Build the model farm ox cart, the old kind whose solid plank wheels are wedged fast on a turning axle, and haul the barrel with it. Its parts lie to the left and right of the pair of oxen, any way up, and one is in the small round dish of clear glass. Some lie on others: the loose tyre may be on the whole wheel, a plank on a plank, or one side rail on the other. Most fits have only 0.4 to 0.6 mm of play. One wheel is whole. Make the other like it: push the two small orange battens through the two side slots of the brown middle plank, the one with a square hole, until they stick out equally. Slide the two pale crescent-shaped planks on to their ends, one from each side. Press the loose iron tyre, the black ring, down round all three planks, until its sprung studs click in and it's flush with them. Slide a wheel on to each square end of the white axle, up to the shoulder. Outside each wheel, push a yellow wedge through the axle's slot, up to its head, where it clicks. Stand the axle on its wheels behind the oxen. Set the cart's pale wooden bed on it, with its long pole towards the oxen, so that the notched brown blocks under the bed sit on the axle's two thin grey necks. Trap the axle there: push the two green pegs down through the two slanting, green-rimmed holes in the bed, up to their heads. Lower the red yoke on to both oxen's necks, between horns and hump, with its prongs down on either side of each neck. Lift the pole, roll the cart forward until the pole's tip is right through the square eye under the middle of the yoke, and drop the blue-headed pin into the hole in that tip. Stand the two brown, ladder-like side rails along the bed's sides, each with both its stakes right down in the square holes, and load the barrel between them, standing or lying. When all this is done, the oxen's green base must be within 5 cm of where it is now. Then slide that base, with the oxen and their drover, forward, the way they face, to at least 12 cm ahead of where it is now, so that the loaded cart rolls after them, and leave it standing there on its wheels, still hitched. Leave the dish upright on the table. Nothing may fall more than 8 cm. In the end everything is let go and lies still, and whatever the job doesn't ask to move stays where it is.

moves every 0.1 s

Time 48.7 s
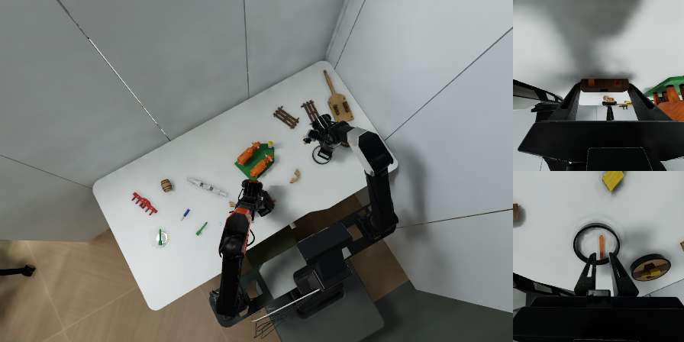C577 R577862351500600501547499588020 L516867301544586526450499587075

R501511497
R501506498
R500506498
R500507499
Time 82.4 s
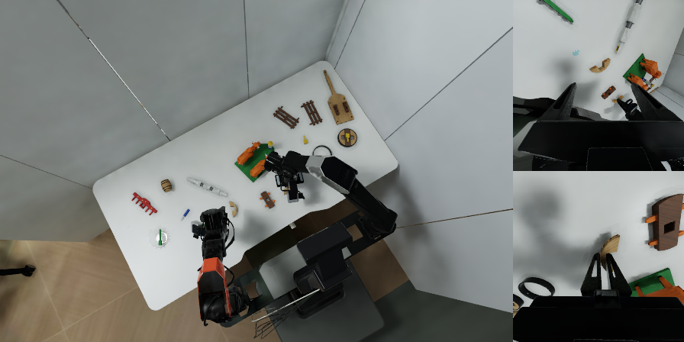C577 R537864314503599484402500481008 L472841278504589546506454588090

R490502494500486500492 L471484486502504514500
R491501495500489500493 L476486490503502511500
R492501496500491500492 L479486491503501509500
R494501497501491500492 L480488491501502510500
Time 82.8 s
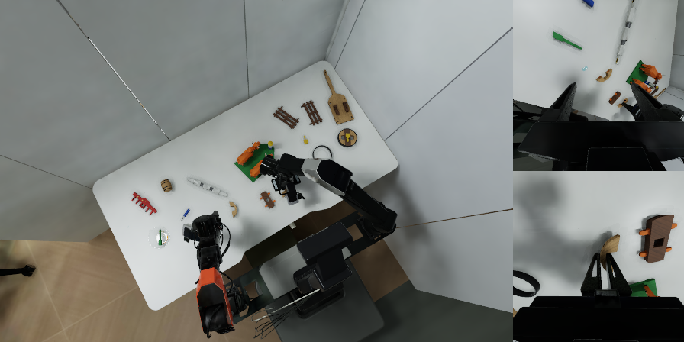C577 R534865312505599485406500466008 L463836273492588548519454587090

R493501497501491500492 L480488491501501509500
R495501497500492500492 L484489493501501507500
R496500499500496501492 L489493496501500505500
R495501498500495500493 L494496499
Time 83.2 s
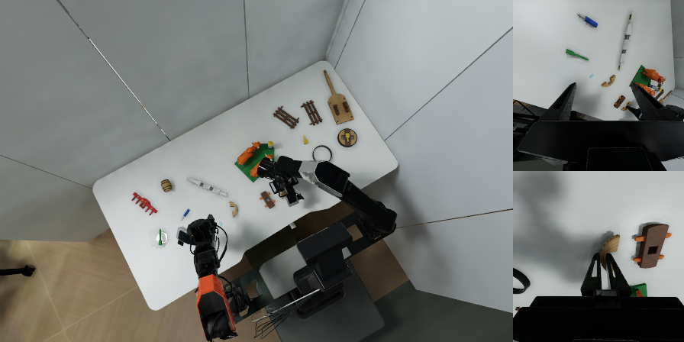C577 R532865310507599486410500457008 L458834270486587548524456587090

R493501496500492500493 L498498500
R492502496500493500492
R493502497500497500493
R493502498
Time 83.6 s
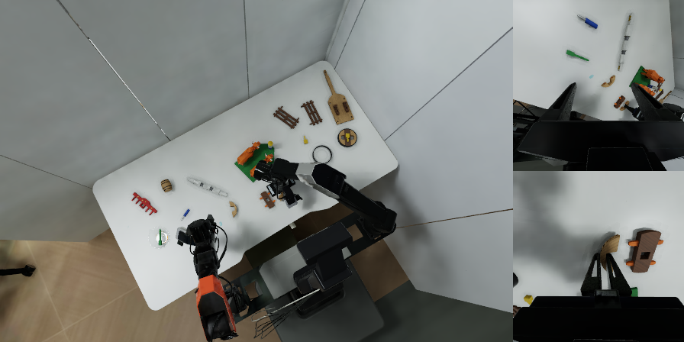C577 R530866309508599486413500451008 L458834270486587548524456587090

R493502497
R494502498
R496501499
hold
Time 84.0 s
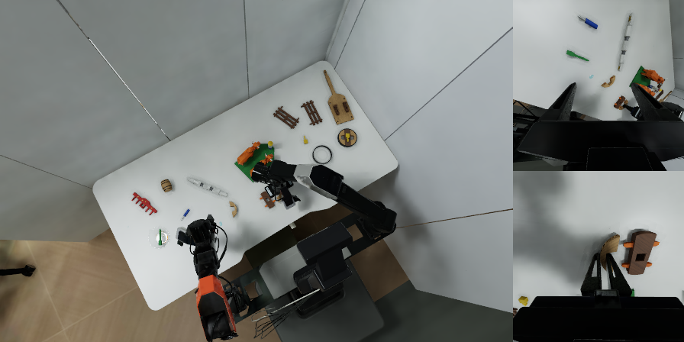C577 R528867308508599486413500450008 L458834270485587548524456587090

hold
hold
hold
hold
hold
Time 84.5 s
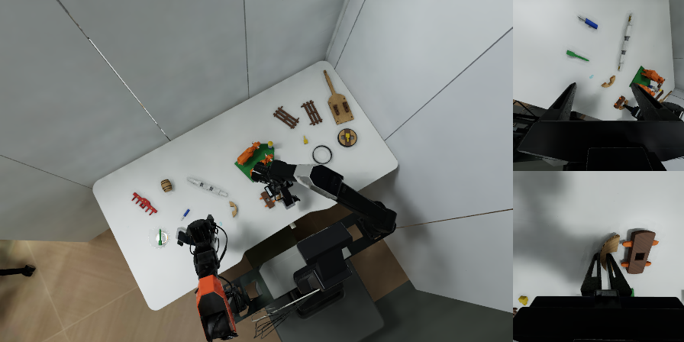C577 R528867308508599486413500450008 L458834270485587548524456587090

hold
R500500501500495501493
R500500501499490501493
R498500500499492501493
R496500499500495501493
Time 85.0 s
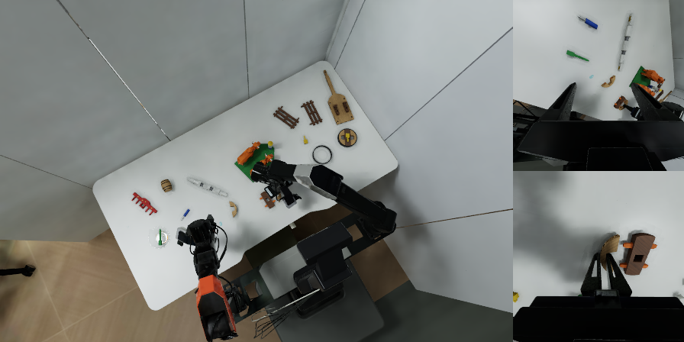C577 R527867308508599486418498442008 L458834270485587548524456587090

R497500499
hold
hold
hold
R498501499
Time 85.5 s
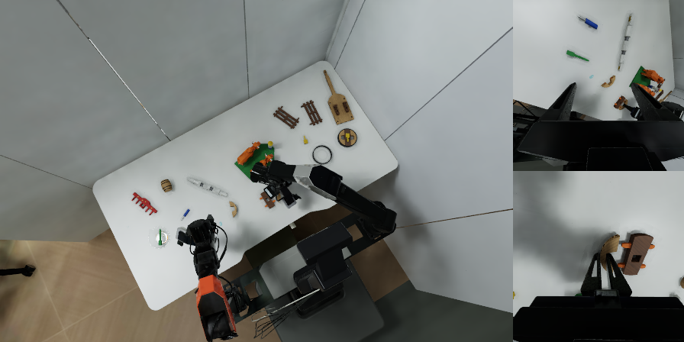C577 R527867308508599486419498441008 L458834270485587548524456587090

R497501497
R496501496
R496501497
R496501498
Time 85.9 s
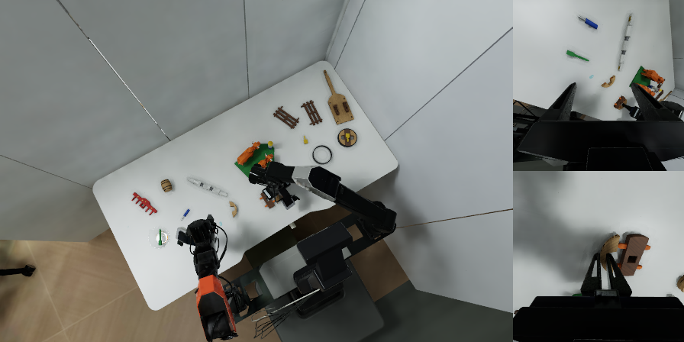C577 R526867307508599486420498440008 L458834270485587548524456587090

R496501498
R496500497
R495500497
R494500496
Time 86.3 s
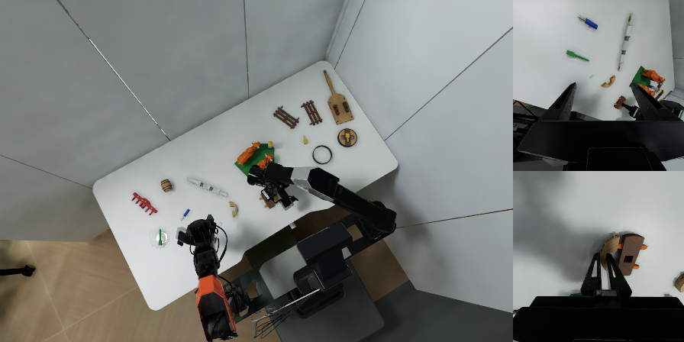C577 R524867306508599486420498440008 L458834270485587548524456587090

R493500496
R495500497
R498501498
hold
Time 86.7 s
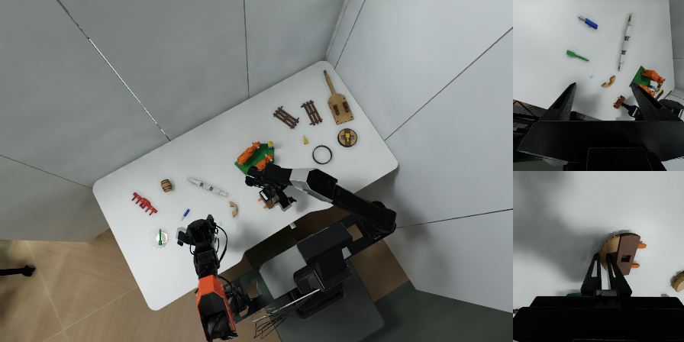C577 R522867305508599486420498440008 L458834270485587548524456587090

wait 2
R499500500499501500514 L506506505496507501493
R500500500499500500508 L512512510492514502493
R499486504 L515516513490516502489
R499472507 L515520513489516502492
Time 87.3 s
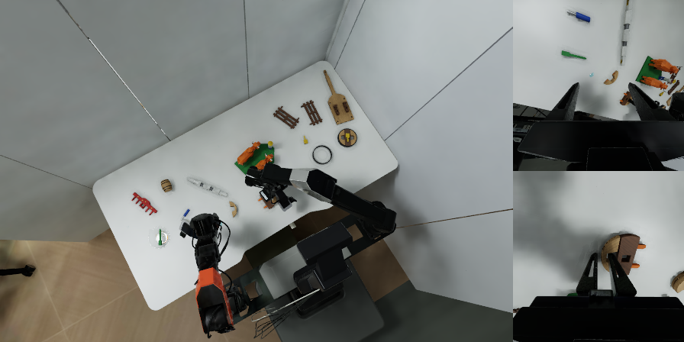C577 R523865305510598486420500440016 L461836274490590543540464584079

R507475516501507501507 L515520513489517502489
R517483523503514502507 L516520512489517502492
R528492528503518500514 L515520512489516501489
R532497527503519500511 L515519511489515501492
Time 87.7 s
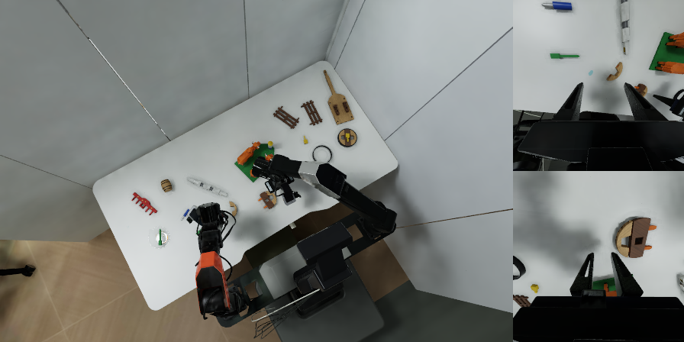C577 R529860312506599487410500456029 L467841278495594533560476576065

R524499519502513500506 L510515508492510501500
R524499518501512500510 L511515508493511501491
R526499522502516500510 L512516509492514502492
R522499518502513499505 L510513508493510501500
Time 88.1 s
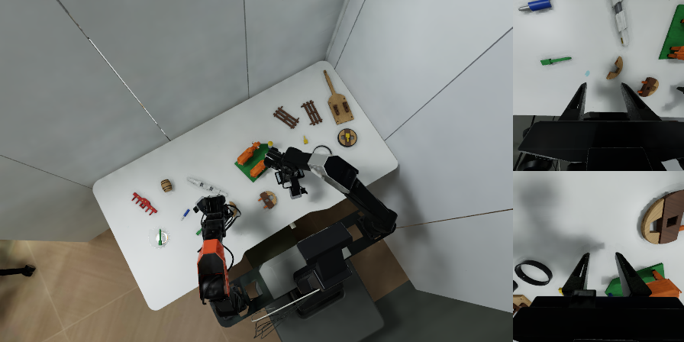C577 R537860318504599489404500472041 L470845281497596527571483568056

R522498519502513500510 L511515508492510501492
R525499522502517500510 L512516509491514501492
R521499517501512500506 L510514507494510500500
R522499519502513500510 L511516507493510500492
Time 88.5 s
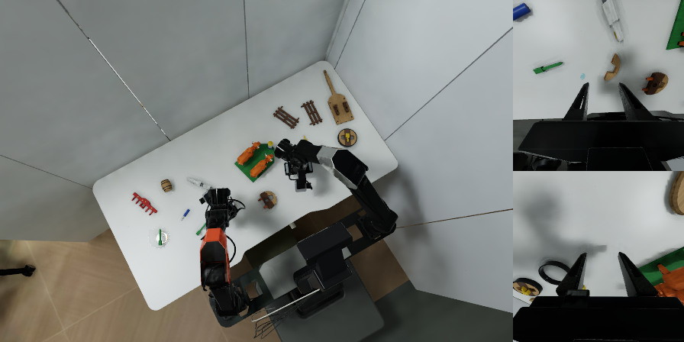C577 R546859326502600490401501490051 L473849285499598519580489559048

R525500521503517500509 L513517509491514501492
R520499516502512500505 L510513508494510501495
R521499517502512500510 L511516507493510501491
R525499521502517500509 L512517509491514501492
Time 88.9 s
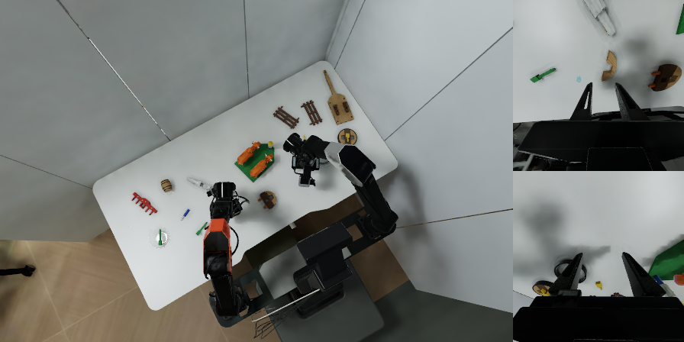C577 R554859332500600493401501511066 L477853288500600510590496543035

R531499526503520499513 L516520513490517501488
R532499527503521499509 L516522512489517501492
R519499515502512500505 L511517507493510500500
R518499514502511500510 L505511502496503500500
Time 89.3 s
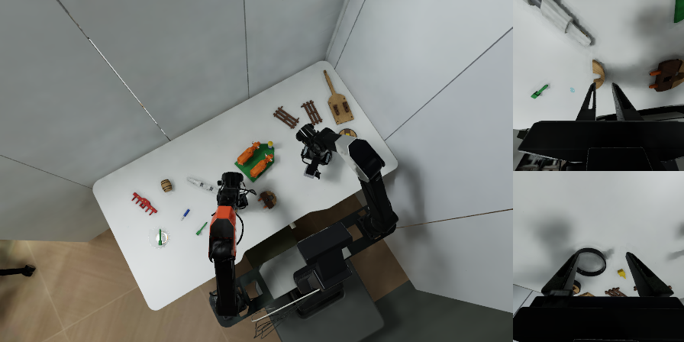C577 R563859340500600496406501534079 L482858292500600501596500527026

R518499515502512500509 L502506499
R520499516502513500505 L501503499
R513499510501508500500 L500502500
R510499508501506500509
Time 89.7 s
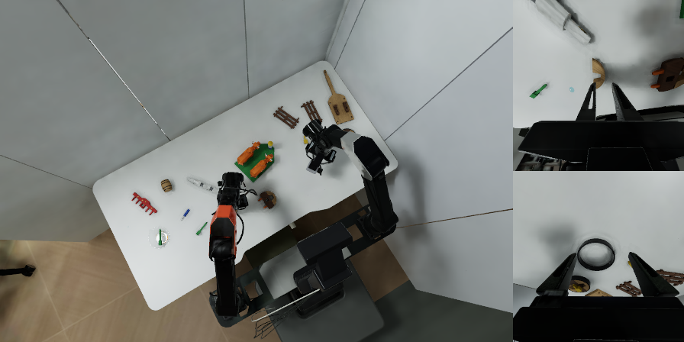C577 R569859344500600498411501546088 L482858292500600500596500527026

R510500508501506500509
R511500509501507500505
R510499508501506500500
R508499507501505500500
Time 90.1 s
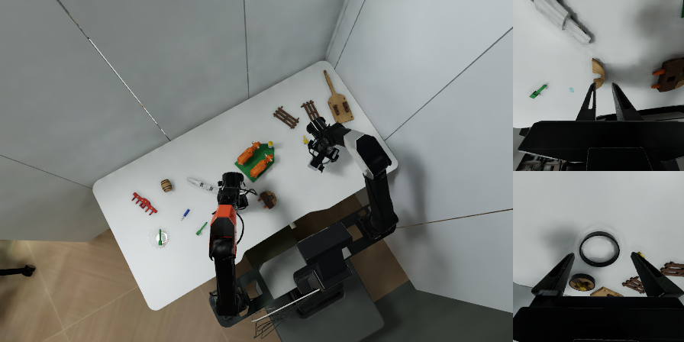C577 R572859347500600499415500552094 L482859292500600499596500527026

R508499507501505500500
R508500507501504499500
R508499507501505499500
R505499504501503500500
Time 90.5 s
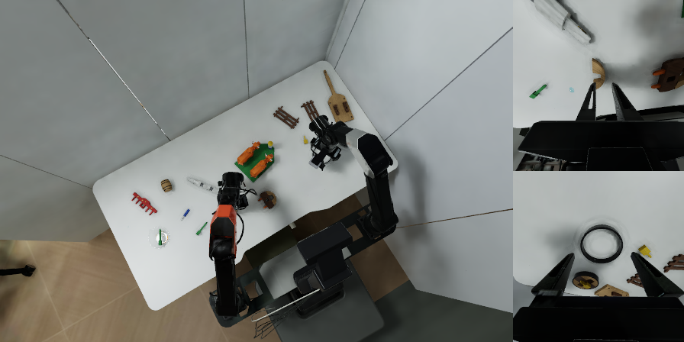C577 R574859349500600500418500557094 L482859292500600499596500527026

R503500502
R502500502
R502499502
R502499502
R502499502
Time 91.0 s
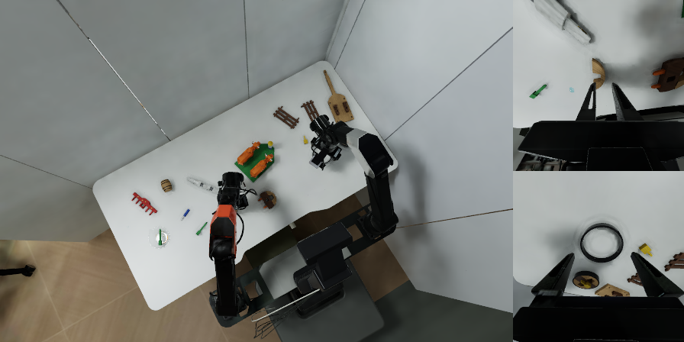C577 R574859349500600500418500557094 L482859292500600499596500527026

R501500501
hold
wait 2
L500507499
L499513499
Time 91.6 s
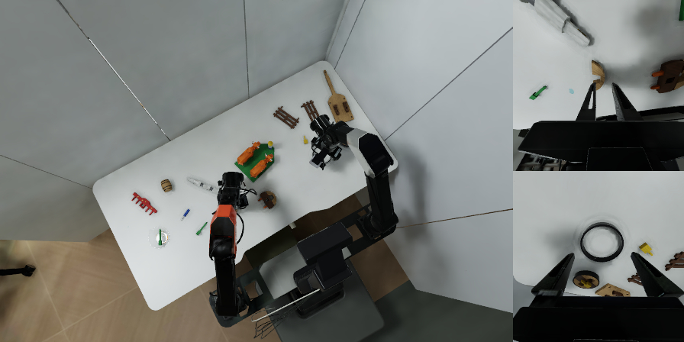C577 R575859349500600500418500558094 L482860293500600500596500527026

L499515498500499499500
L499514497
L499510498
L499506499
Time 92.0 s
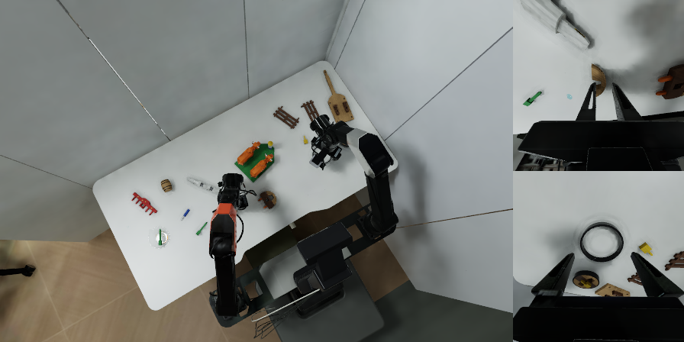C577 R575859349500600501418500558094 L482864292500600500596500527026

L500506499
L500507499
L500509499
L500509499
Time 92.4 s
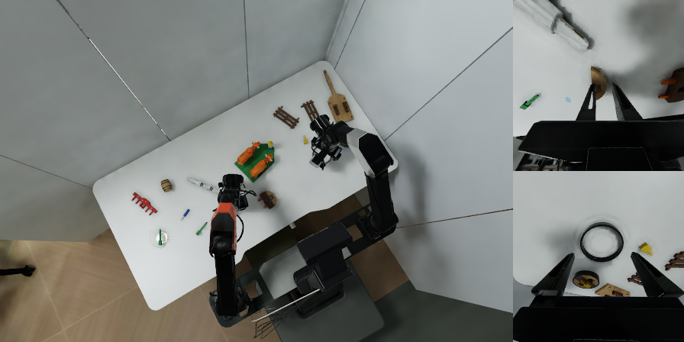C577 R575859349500600501418500558094 L482866292500600500596500527026

L500506499500500500474
L500502499500500500474
L499501499500500500488
L499500499500500500492
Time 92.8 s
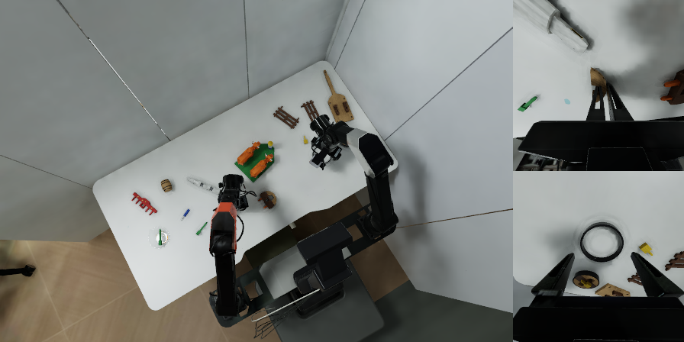C577 R575859349500600501418500558094 L482867292500600500596500527008

L499500499500500500492
L499500500500500500492
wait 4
L503487499
L506473500
L506477501501508500492
L506485506504517500492
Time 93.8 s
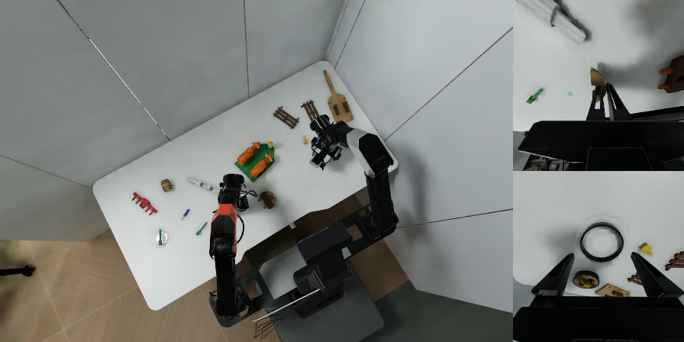C577 R575859349500600501418500558094 L483862291500600499598500519008

L506494503502519500492
L506497501501519500492
L506499500501519500492
L505500500501519500492
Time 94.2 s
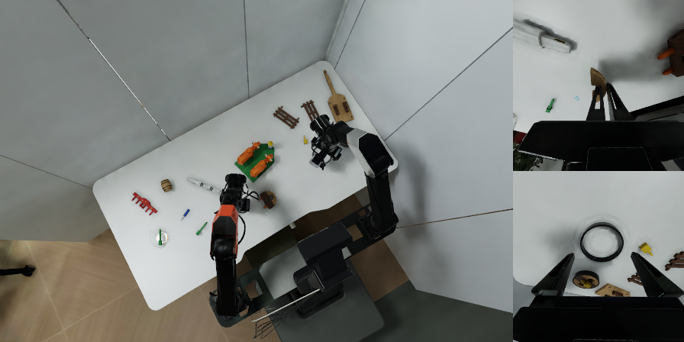C577 R575859349500600501418500558094 L484861291500600500600500491008

L506500501501519500492
L506500501500519500492
L507500501500520500492
L506501501500519500492
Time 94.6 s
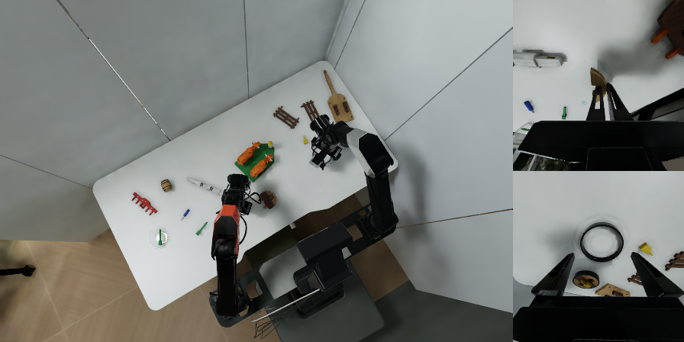C577 R575859349500600501418500558094 L486861291500600500593499463008

L507501500500519500492
L507501500500519500492
L507501500500519500492
L507502500501519500492
